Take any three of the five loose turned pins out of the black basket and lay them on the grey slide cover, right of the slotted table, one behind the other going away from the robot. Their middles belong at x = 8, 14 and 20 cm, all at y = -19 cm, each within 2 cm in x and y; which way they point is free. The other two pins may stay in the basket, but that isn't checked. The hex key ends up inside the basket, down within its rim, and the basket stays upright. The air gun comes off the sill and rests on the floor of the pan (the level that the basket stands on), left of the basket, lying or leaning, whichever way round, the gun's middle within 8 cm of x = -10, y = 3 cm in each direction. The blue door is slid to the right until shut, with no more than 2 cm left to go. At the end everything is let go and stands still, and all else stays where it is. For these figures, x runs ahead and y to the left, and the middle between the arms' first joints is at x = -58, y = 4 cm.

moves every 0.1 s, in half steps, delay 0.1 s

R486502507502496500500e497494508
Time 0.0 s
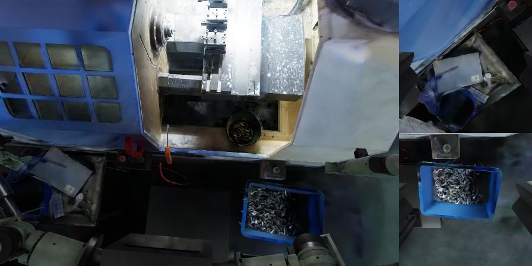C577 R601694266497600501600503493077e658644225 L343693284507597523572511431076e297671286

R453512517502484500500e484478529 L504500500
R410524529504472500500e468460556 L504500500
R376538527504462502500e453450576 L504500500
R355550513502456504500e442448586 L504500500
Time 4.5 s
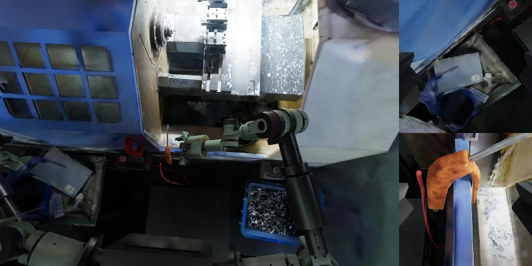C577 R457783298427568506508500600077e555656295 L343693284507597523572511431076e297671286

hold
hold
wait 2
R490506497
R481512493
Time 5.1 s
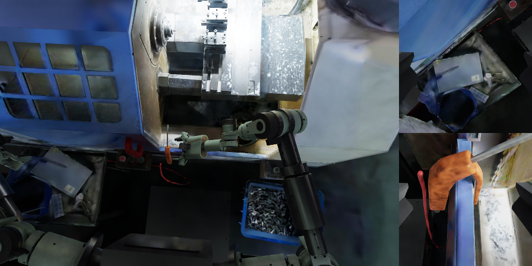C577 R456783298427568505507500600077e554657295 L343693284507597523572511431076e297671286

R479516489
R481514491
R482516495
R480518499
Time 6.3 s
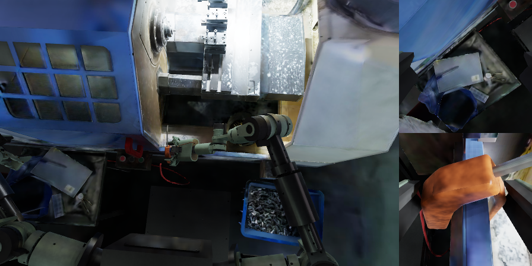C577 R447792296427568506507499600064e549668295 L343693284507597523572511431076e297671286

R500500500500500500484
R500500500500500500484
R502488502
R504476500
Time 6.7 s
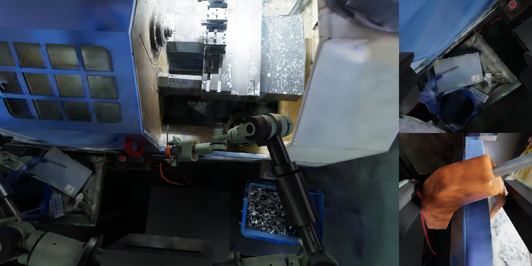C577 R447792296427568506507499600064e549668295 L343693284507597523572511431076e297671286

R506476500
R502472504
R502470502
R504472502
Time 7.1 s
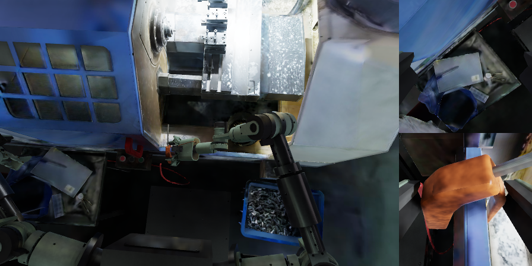C577 R448787296427568505507500600064e550663295 L343693284507597523572511431076e297671286

R502472504
R502478504
R502478502
R502474500
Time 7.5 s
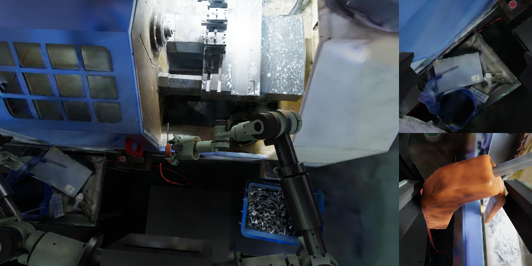C577 R449782296427568505507500600064e552658295 L343693284507597523572511431076e297671286

R502472502
R502472504
R504470504
R504470502e520480499
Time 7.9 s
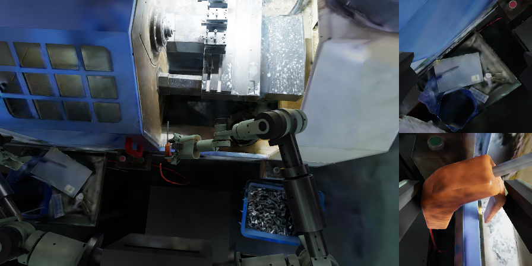C577 R450776297427568505508500600064e553653294 L343693284507597523572511431076e297671286

R502472502e518482499
R502480504
R500490502
hold
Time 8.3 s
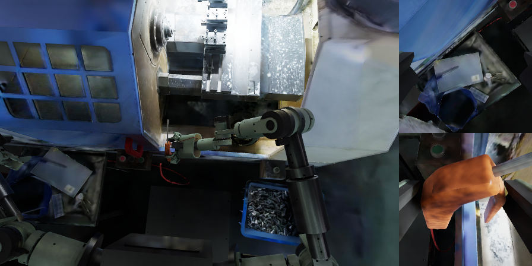C577 R450771297427568505507500600064e556649294 L343693284507597523572511431076e297671286

hold
hold
hold
hold
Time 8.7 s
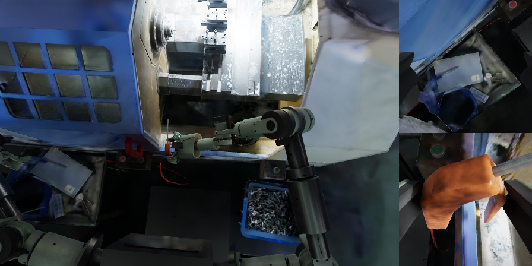C577 R450771297427568505507500600064e556649294 L343693284507597523572511431076e297671286

R500498500e502500500
R498496500e500496500
R498492502502498502490e496490496
R498486500504494502490e494484494
R498484500504494500490e491480493
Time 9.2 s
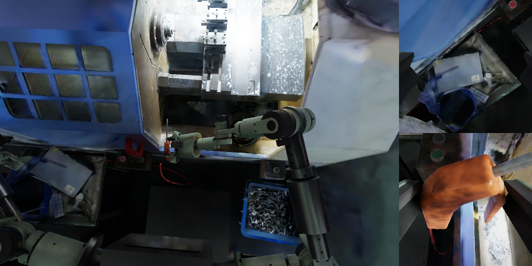C577 R450769298426567505507499600064e556648293 L343693284507597523572511431076e297671286

R498482500504492500490e489476491
R498480498504490500490e487474489
R500480498508488499490e487470489
R504480500506488498490e485468487
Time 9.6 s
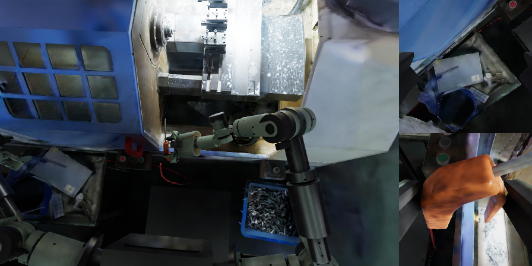C577 R450765297426567503501497600064e553642291 L343693284507597523572511431076e297671286

R506480502504488496490e485466485
R510482501508486493490e485464483
R514484503505488492490e485464481
R517486507505486490490e484464479
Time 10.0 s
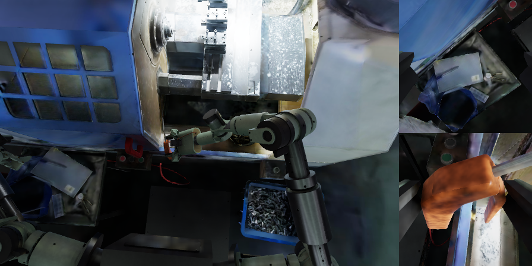C577 R451761297429570498493495600063e550635288 L343693284507597523572511431076e297671286

R521486511507486487490e484464479
R523486514509490487490e484464477
R525488518509492485490e484466477
R528488522507492483490e486468477
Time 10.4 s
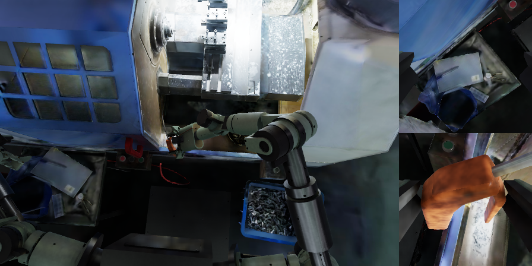C577 R456758299436577496485492598063e547627283 L343693284507597523572511431076e297671286

R530488526509492485490e486470479
R528488526511494485490e488472479
R524486528509498485490e491474481
R522486528509496487490e491478483
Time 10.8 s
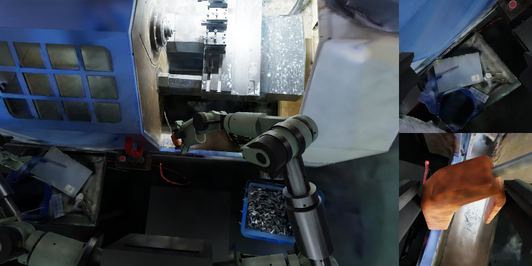C577 R462756305445584499480489597063e544621279 L343693284507597523572511431076e297671286

R520488525509498489490e491482485
R516490523507500491490e493486486
R511492517506500494490e495490492
R507496510e498494496
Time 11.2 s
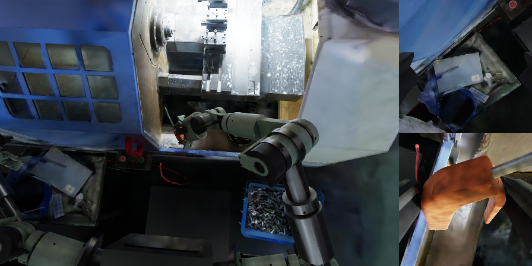C577 R466754309452588503479485597063e542618276 L343693284507597523572511431076e297671286

R502498504e500498498
hold
hold
hold
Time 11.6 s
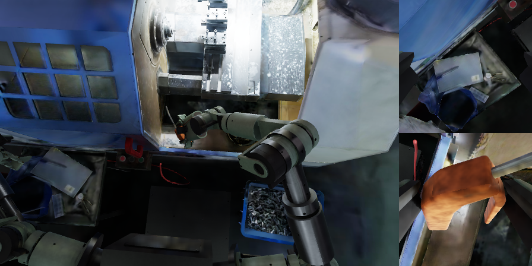C577 R467754310453588504478484596063e542617275 L343693284507597523572511431076e297671286

hold
R502508502e498506504
R507530510500500496490e493522515
R513558519497500490490e488546527
R520584525497498486490e485566537
R528606528497500484490e483584543
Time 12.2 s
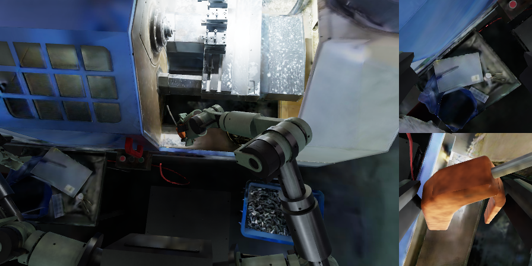C577 R469761314457590504478485596063e540623279 L343693284507597523572511431076e297671286

R536622527497500482490e483598543
R540632525499500480490e483606539
R538630523499500480490e484608531
R539626517501500482490e488608525
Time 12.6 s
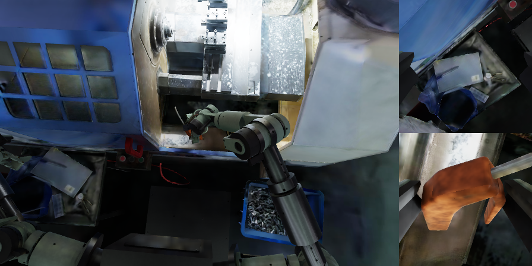C577 R476786321470595503477490597063e537643287 L343693284507597523572511431076e297671286

R537614511503502484490e491598517
R531596510503500486490e493584511
R522572504501500490490e494564506
R512542503e496536502
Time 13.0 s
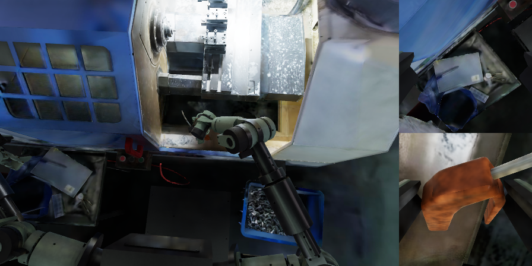C577 R483808325481598505477491597063e535662291 L343693284507597523572511431076e297671286

R506518500e498514500
R502504498
hold
hold
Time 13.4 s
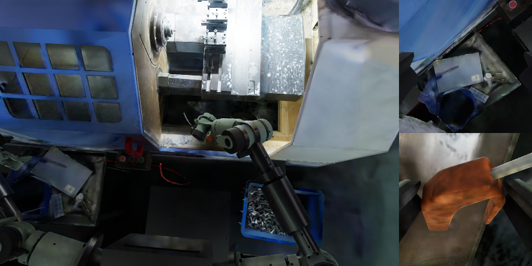C577 R485813324483598504477492597063e534667291 L343693284507597523572511431076e297671286

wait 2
R492508503
R486520503
R486524501
R486524501
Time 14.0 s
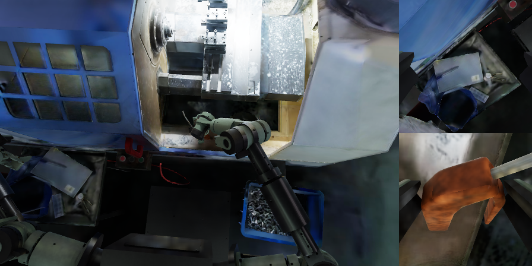C577 R483815326483598505478491597063e533669291 L343693284507597523572511431076e297671286

R484524499
R484524501
R484524501e508540501
R484522503e512542501
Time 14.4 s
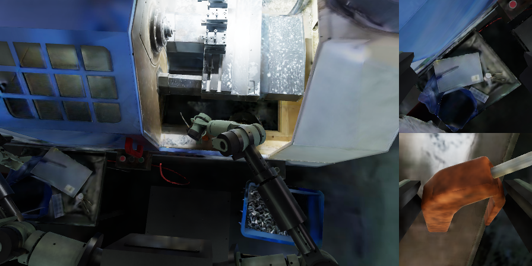C577 R479819326483598505477491597063e531676290 L343693284507597523572511431076e297671286

R488526501
R492528501
R492528499
R490526501
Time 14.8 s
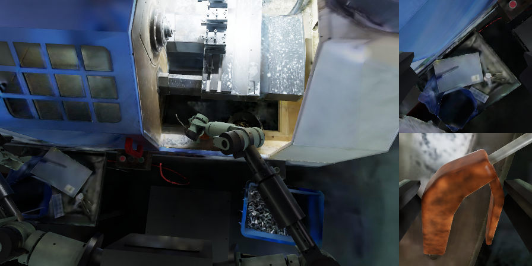C577 R476824328482598506478490597063e532684289 L343693284507597523572511431076e297671286

R494518500
R494518498e512532497
R494524500e512542495
R492526501
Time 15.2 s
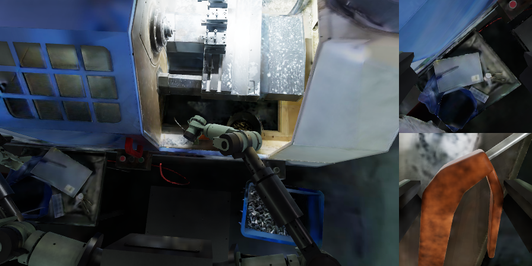C577 R475829327483598505476491597063e532690288 L343693284507597523572511431076e297671286

R492526501
R494518500
R498508498500500500514
R498502498500500500513
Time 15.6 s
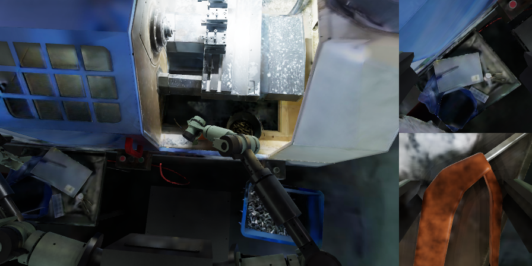C577 R474833328483598505477491597063e531696286 L343693284507597523572511431076e297671286

R500500498500500500511
R500500500500500500506
Re508506501
hold
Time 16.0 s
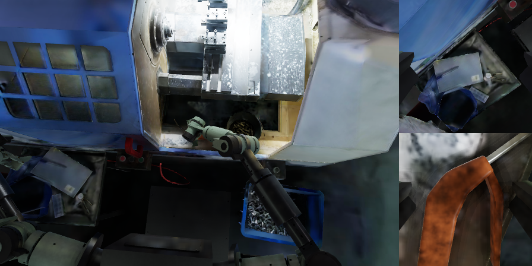C577 R474834327483598505477491597073e531697286 L343693284507597523572511431076e297671286

hold
R500488500
R500476500
R502474500
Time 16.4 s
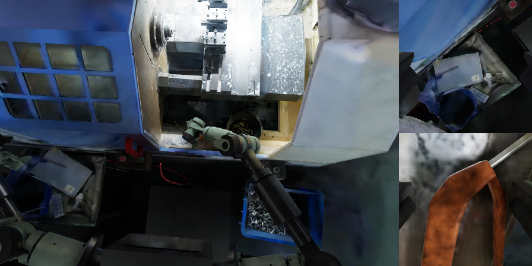C577 R473833325483598504477492597073e532696287 L343693284507597523572511431076e297671286

R500478502
R500478502500500500460
R502474502500500500460e523486512
R502472502502500500460e527486512
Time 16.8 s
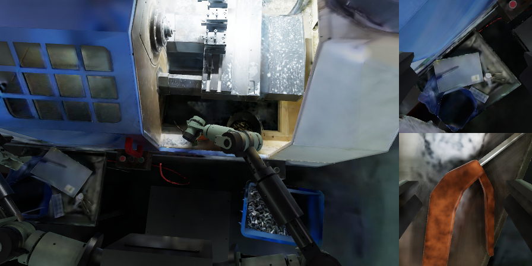C577 R474828326483598504477492597056e533691289 L343693284507597523572511431076e297671286

R502472504502500500473
R500480504500500500492
R498490502
hold
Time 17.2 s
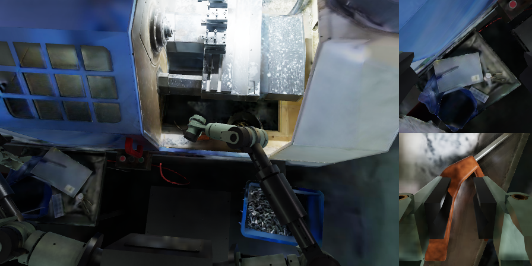C577 R475824326483598505477491597018e536688290 L343693284507597523572511431076e297671286

hold
hold
hold
hold
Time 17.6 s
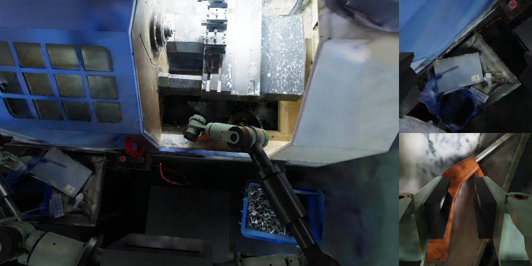C577 R475824326483598505477492597018e536687290 L343693284507597523572511431076e297671286

hold
hold
R506498502e502496502
R522488502498500498500e506480506
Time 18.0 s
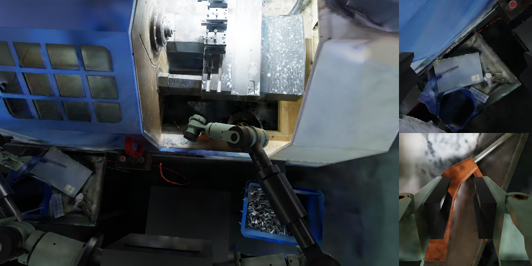C577 R475823326483598505477492597018e537687291 L343693284507597523572511431076e297671286

R545476507498502496500e511458509
R569464511495504492500e517438513
R593454511493506490500e521424512
R611444514495510490500e527408510
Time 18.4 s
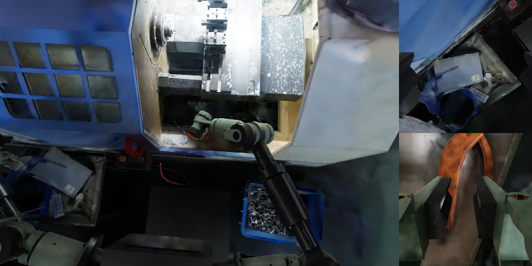C577 R486818327487599502479496598018e540677292 L343693284507597523572511431076e297671286

R628432517495516488500e531400506
R638424516495520488500e532394500
R641418514497526490500e531394492
R639414512499530492500e531396486
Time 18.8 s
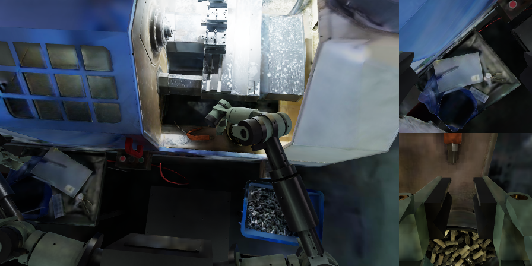C577 R514803329495600498491501600018e546656293 L343693284507597523572511431076e297671286

R629416509500530494500e529404482
R613422504502530496500e527418480
R590434501504526498500e523432480
R566450501502520498500e517452483
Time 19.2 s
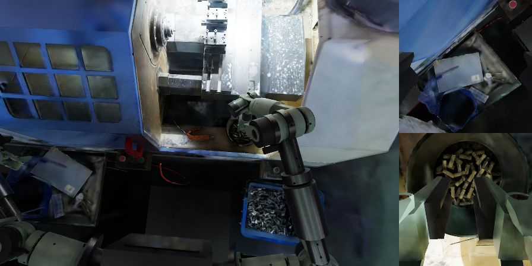C577 R540787330499600499513501599018e551638290 L343693284507597523572511431076e297671286

R538470501502512500500e509474489
R514490501e504490496
hold
hold
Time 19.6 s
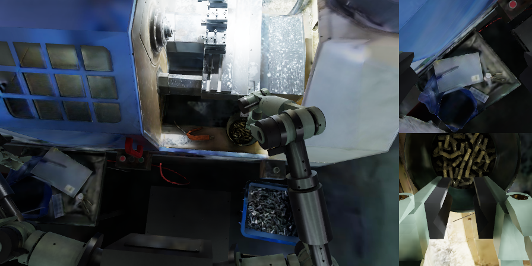C577 R548781330500600500521500598018e553632288 L343693284507597523572511431076e297671286

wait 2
R504508500498502498500e496510504
R512532499496508498500e487530511
R520562499496516498500e475554520
R524584498496520498500e468576522
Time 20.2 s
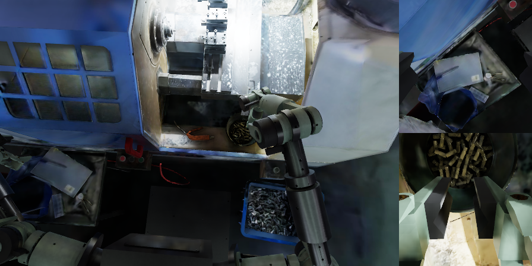C577 R550785331500600500525500597018e552635289 L343693284507597523572511431076e297671286

R524598496498522498500e462590523
R516604501500522500500e461598517
R508602499500516500500e463598513
R500588500502514500500e466586506
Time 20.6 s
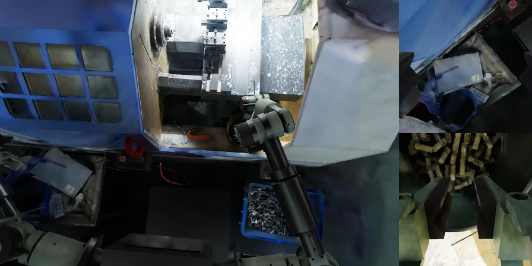C577 R554805332500600498540501592018e544653293 L343693284507597523572511431076e297671286

R496572496502510502500e474570502
R494542498e486540499
R496516498e494514498
R500504500
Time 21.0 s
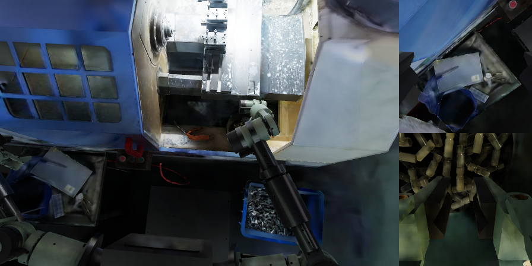C577 R553817332499600500545501589018e540666294 L343693284507597523572511431076e297671286

hold
hold
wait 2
R498508496
R497514492
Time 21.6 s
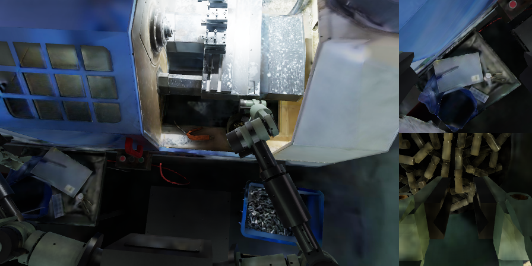C577 R553818332499600500545500589018e539667294 L343693284507597523572511431076e297671286

R497514492
R498510494
R498512496
R498512500
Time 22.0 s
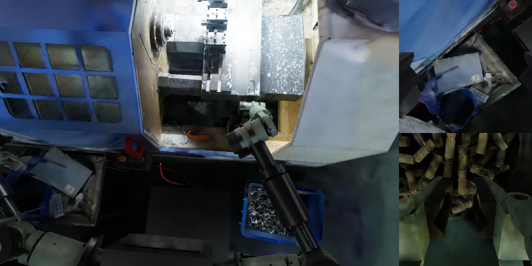C577 R553820331500600500545500589018e539669294 L343693284507597523572511431076e297671286

R500512500
R500510500
R500508498
R500508500e512500503
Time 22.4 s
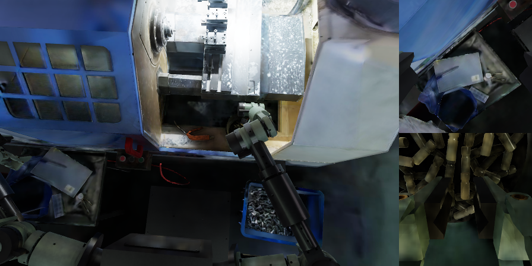C577 R553823331499600500545501589018e539671294 L343693284507597523572511431076e297671286

R500506500e514498503
R498504500
R500506500
R500506500
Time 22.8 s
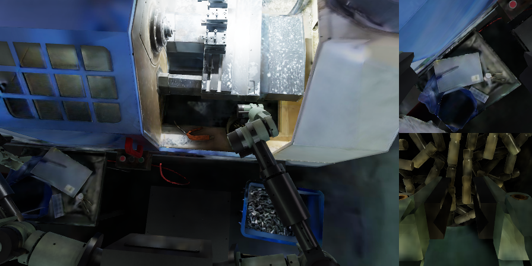C577 R552824331499600500545501589018e541671294 L343693284507597523572511431076e297671286

hold
R500500500502500500481
R500500500502500500481
R500500500500500500490
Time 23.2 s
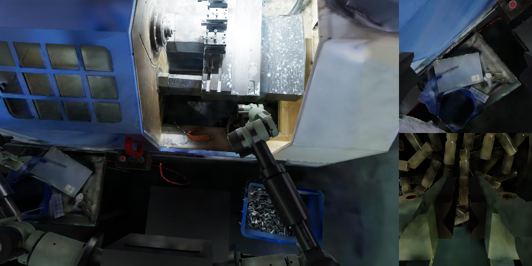C577 R552824331500600500545500589008e541672294 L343693284507597523572511431076e297671286

R500500500500500500494
R498498504502500500494
R500500502500500500494
hold
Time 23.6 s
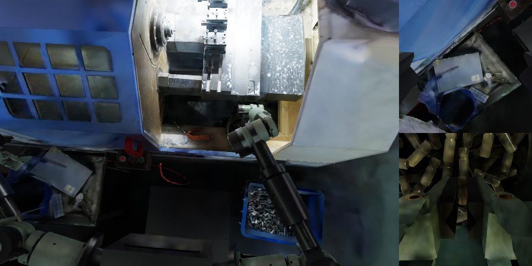C577 R553824331500600501545500589007e541671294 L343693284507597523572511431076e297671286

hold
hold
hold
R496484504500504500494e496486498
R485438519500512500493e490450495
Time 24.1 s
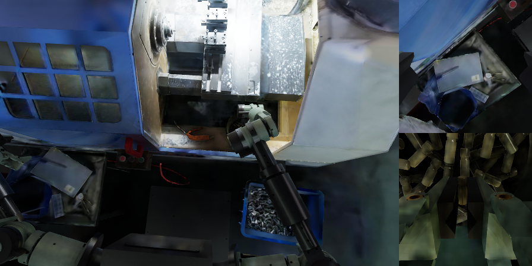C577 R552824331500600500545500589007e540669294 L343693284507597523572511431076e297671286

R472380534500522500493e481406485
R463330539500532500493e474372472
R462300531500536500493e473352456
R463284521502538500493e476344440
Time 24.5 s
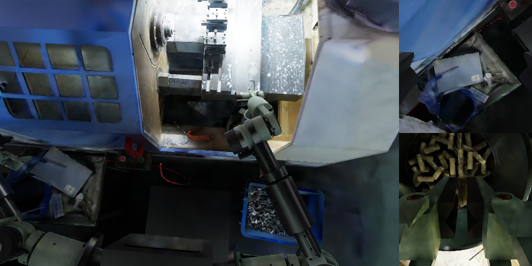C577 R547796336499600499563501578007e537650290 L343693284507597523572511431076e297671286

R468290506504538500493e479352427
R475312492504534500493e484374425
R483358483502528500493e489408437
R489412489500516500493e495446458
